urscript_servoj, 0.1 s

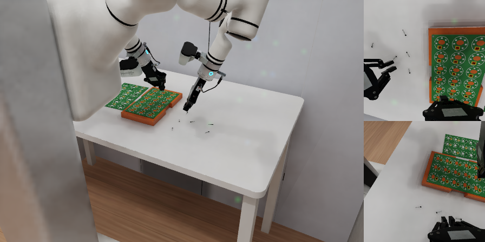R joints 50 86 -133 -55 98 65 -92, 342 -144 58, -8 41 -91, 95 31 6, 10. L joints -75 -99 165 77 -43 -43 74, 404 -13 74, 43 -26 -87, 0 96 -29, 1. Camera -561 -571 642, 75 37 -54, 44 -90 0
servoj([0.8694, 1.4985, -2.3221, -0.9607, 1.7128, 1.1402, -1.6103]) # right
rq_move(214) # right
servoj([-1.3155, -1.7219, 2.8769, 1.3517, -0.7589, -0.7552, 1.2864]) # left
rq_move(251) # left

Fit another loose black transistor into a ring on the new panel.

servoj([1.0085, 1.5276, -2.4766, -1.0233, 1.5117, 1.1364, -1.5414]) # right
rq_move(217) # right
servoj([-1.4899, -1.8929, 2.8715, 0.9825, -1.0598, -0.8897, 1.5933]) # left
rq_move(255) # left
